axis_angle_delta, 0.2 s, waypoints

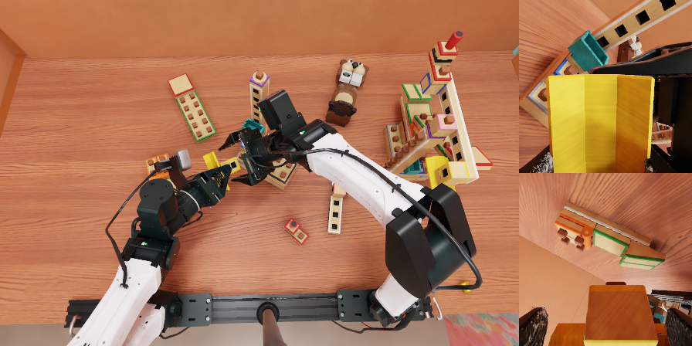R 318 95 151, -3 79 -62, -84 -36 -42, 69. L 298 115 155, 74 -58 -34, -12 -61 78, 42. Camera 60 34 796, 34 -1 -94, -3 -100 0

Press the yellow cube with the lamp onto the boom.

right position: -0.2 -0.2 -0.5; rotation: -0.65 0.70 -0.29 0.8; gripper: 6.9
left position: 0.0 0.0 0.0; gripper: 0.0
